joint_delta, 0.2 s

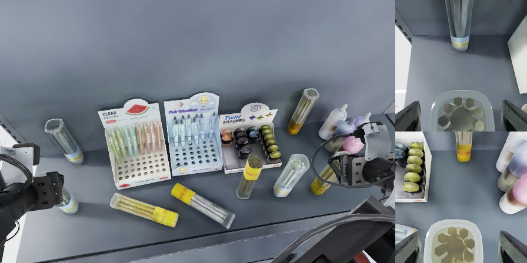R joints -63 76 55 -47 -40 -54, 223 -437 160, 70 2 -71, 0 -100 -4, 66. L joints 12 54 41 -32 8 10, 284 265 167, 70 0 -71, -2 -100 -2, 68. Camera -25 -35 708, 58 -10 -81, -17 -99 0

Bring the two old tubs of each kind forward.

R500500500501500500501 L500502501499501500502
